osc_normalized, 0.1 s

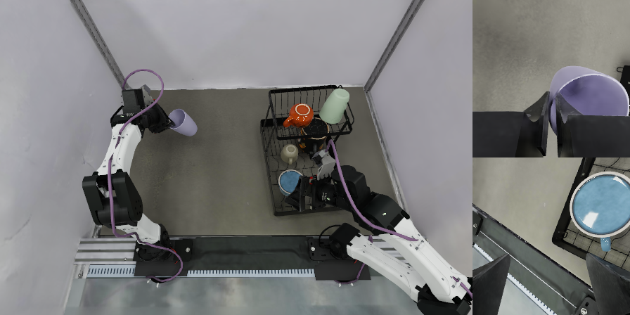R 128 -148 195, 51 62 -59, 42 -78 -46, 84. L 423 287 185, 68 -22 -69, 21 -85 48, 5. Camera -154 20 962, 48 3 -88, 0 -100 -3

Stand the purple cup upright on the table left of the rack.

[-0.010, -0.036, -0.036, -0.071, -0.013, 0.019, -0.99, 0.033, 0.066, -0.032, 0.067, 0.029, 0.001, 1.00]
